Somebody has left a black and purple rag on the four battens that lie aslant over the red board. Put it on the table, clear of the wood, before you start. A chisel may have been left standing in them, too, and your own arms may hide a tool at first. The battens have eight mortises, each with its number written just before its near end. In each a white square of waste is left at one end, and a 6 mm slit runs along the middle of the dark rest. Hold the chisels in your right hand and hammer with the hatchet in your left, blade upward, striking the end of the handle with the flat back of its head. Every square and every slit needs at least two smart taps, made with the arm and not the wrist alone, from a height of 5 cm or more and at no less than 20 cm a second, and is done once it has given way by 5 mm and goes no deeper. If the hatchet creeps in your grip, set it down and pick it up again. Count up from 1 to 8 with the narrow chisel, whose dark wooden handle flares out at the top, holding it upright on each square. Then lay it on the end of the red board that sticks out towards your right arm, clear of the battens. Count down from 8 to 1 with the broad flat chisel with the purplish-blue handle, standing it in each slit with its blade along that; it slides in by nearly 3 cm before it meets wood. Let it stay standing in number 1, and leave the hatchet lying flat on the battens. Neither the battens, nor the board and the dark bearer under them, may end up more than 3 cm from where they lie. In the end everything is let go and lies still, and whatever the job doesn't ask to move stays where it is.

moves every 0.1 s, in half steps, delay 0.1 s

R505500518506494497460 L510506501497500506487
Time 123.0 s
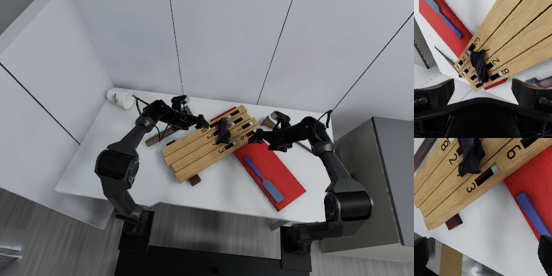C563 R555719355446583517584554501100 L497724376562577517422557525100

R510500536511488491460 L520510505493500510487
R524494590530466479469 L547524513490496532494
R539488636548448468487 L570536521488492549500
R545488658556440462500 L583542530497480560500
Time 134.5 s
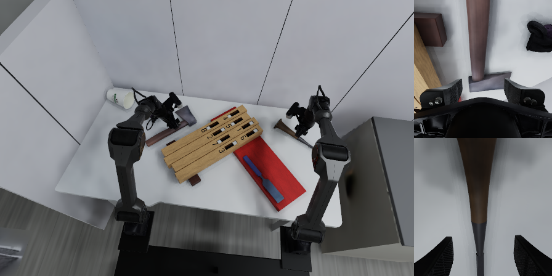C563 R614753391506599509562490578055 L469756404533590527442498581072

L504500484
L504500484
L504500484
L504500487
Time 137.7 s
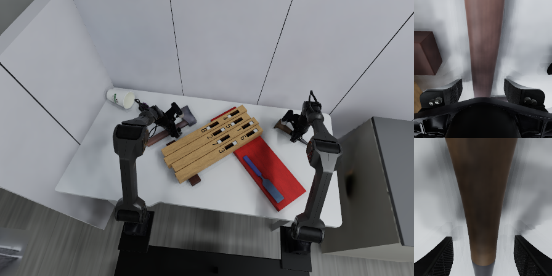C563 R614771392504600498561499579048 L470772401534591524443500582072

R501500499500500500460
R501500499500500500475
R500500500500500500475
R500500500500500500475
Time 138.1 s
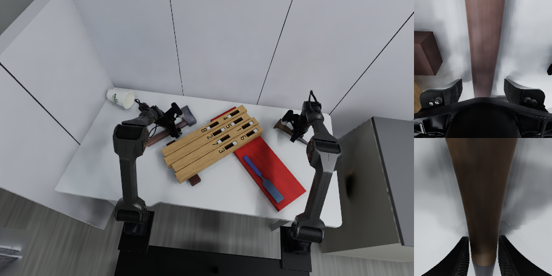C563 R614771392504600498562499579026 L470772401534591524443500582072

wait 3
R500498500
R500476500503500500490
R500454500508500500490
R489420503521504498490
R478388515534510496490
R448378542562522497490
R419382564584530500490
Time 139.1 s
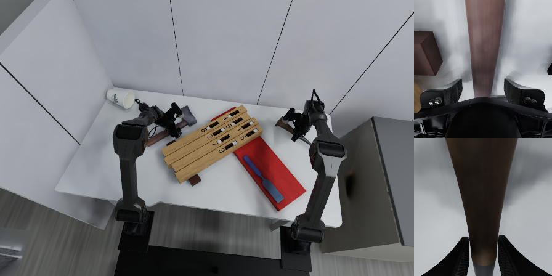C563 R612761390505600506564492576026 L470772401534591524443500582072

R401380572600526510490
R399372575606518518490
R397352566609508529490
R391336557609500538490
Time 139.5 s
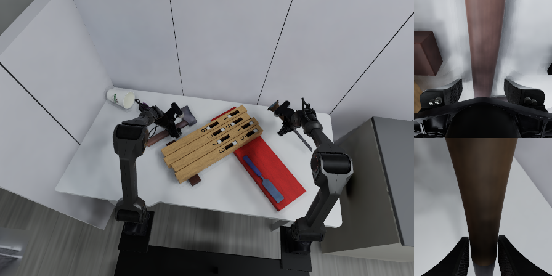C563 R596746398504586551574463556026 L470772401534591524443500582072

R384324538603492548490
R381316521597488556490
R378314500587482571490
R377312483580476581490
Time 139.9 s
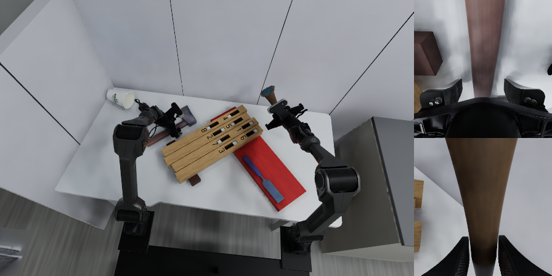C563 R579725403486550586583459537026 L470773401534591524443500582072

R390326470563474585490
R402340462552472585490
R434384472534480564490
R458426483520486540490
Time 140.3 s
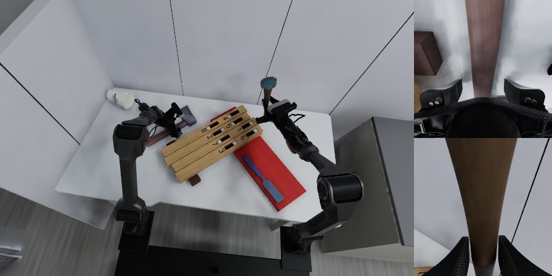C563 R562705400464512593592487537026 L470773401534591524443500582072

R477460495512492519490
R487480502506494511490
R490490505505496507490
R490494508506496505490
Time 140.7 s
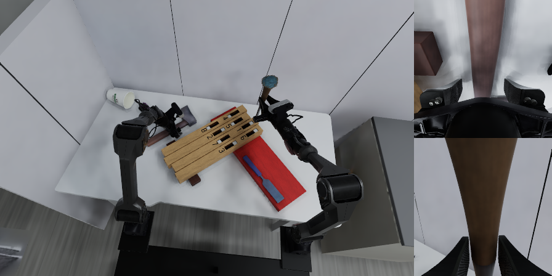C563 R559703399461507592592496540026 L470773401534591524443500582072

R492494509506496503490
R492494509506496503490
R492490509507496504490
R492490512507496504490
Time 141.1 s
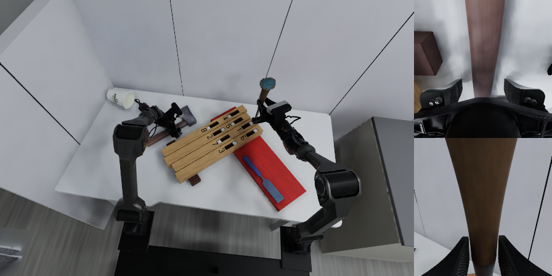C563 R559708400460511591592498540026 L470773401534591524443500582072

R492486512507496504490
R492480512509496505490
R492470509512498505490
R493466507512498505490
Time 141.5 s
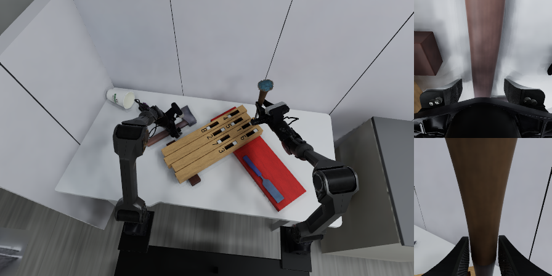C563 R559713401460514591591498541026 L470773401534591524443500582072

R495462506513498504490
R496462507513498506490
R496462507513498506490
R495462506512498505490
R496466504510498504490
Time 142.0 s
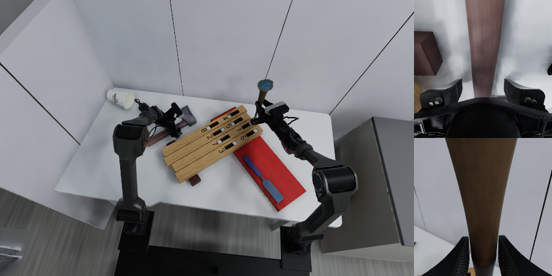C563 R558712401460513591591498541026 L470773401534591524443500582072

R497476503509498502490
R499484499
R499490499
hold
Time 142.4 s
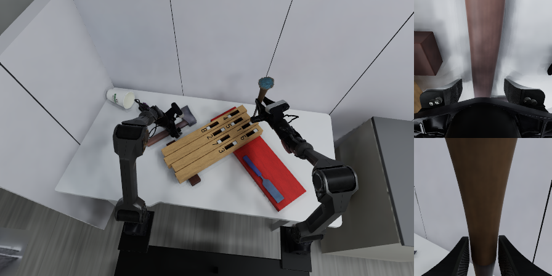C563 R558709402459508591591498541026 L470773401534591524443500582072

hold
hold
L500500500499500499460
L500500500499500499460
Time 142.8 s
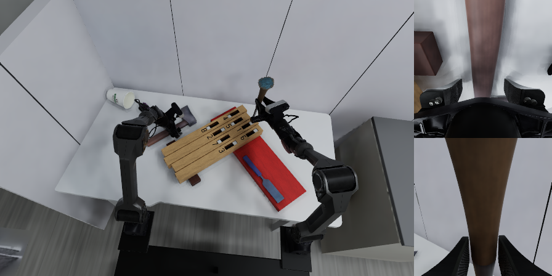C563 R558709402459508591591498542026 L470773401534591524443500582065

L500500500500500500460
L500500503500500500464
L500498503500500500468
L500496503500500500468
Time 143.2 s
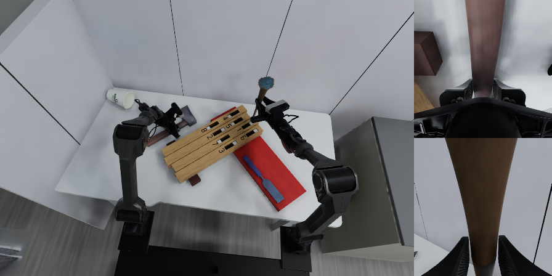C563 R558708402459508591591498542026 L470773401534591524443500582034

L499472504506500500468
L499446504511500499490
L499402507524506503490
L501358514539514508490
L509300538563528525490
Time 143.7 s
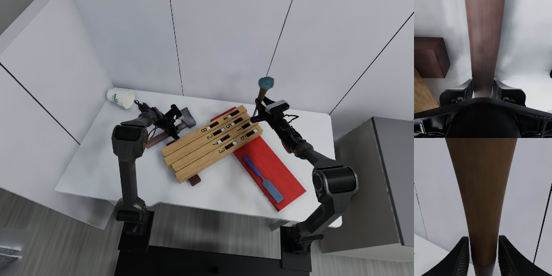C563 R558708402459508591591498542026 L469771397533591523444500583034

L518256557585540540490
L530234568598538544490
L537228569605530539490
L551228568606518524490
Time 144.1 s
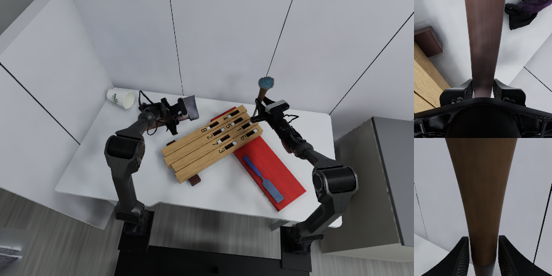C563 R558708402459508591591498542026 L472745400523587544470464588034

L564222569607514508490
L582216567607514490490
L596202564608516477490
L611190553606526467490
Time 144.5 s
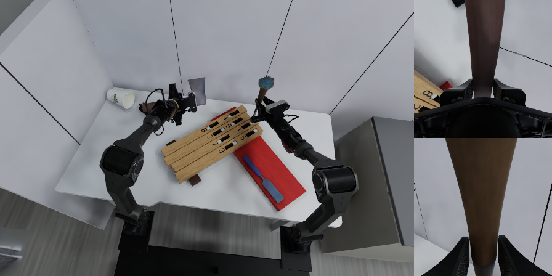C563 R558708402459508591591498542026 L480721407518568571485431570034

L622180538604534460490
L627174516603546461490
L627174494600552462490
L612188475597556474490
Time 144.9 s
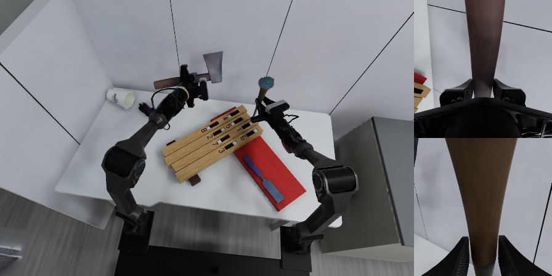C563 R558708402459508591591498542026 L496693416534535587484411542034

L582238464578550482490
L578238447580556492490
L574260437575556504490
L568276432574554511490
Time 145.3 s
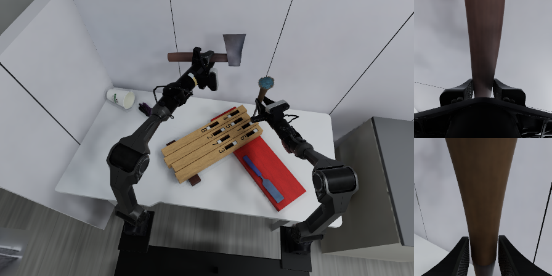C563 R558708402459508591591498542026 L511668419556506582490401514034

L578318433558544504490
L595356438544536494490
L605386447530530484490
L608398453527528479490
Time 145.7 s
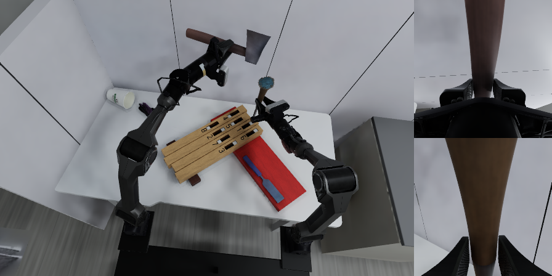C563 R558708402459508591591498542026 L528657417575494566499400493034

L576398453525520479490
L540388453522514479490
L502380453518506481490
L477374457515502481490
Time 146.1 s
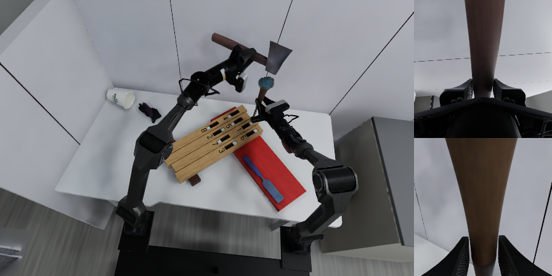C563 R558708402459508591591498542026 L546665416583495556499400492034

L466378458513500482490
L464388462511500483490
R499514504497500500490 L466396463509500484490
R500528508493500499490 L467396465509498484490
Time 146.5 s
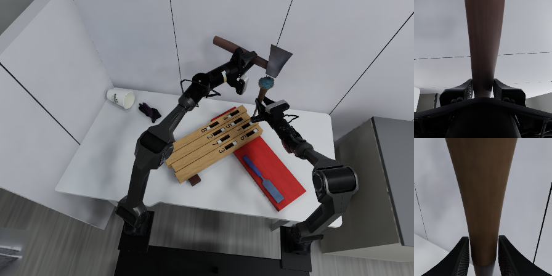C563 R558708402459508591591498542026 L547669416583498556501400496034

R501534511493500499490 L467394465511498483490
R501538511492502500490 L469388463511500483490
R500536508493502499490 L470376465515498481490
R499528507 L470366465516498479490
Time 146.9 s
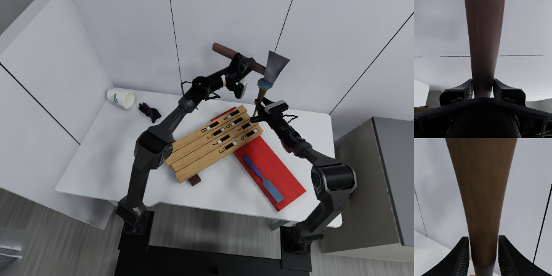C563 R558711403459510590591499542026 L546677416583504556504400501034

R499518504 L470360465519498479490
R499514504 L472354466519498479490
R497510503 L470350467520498478490
R497510503 L472348466519500477490
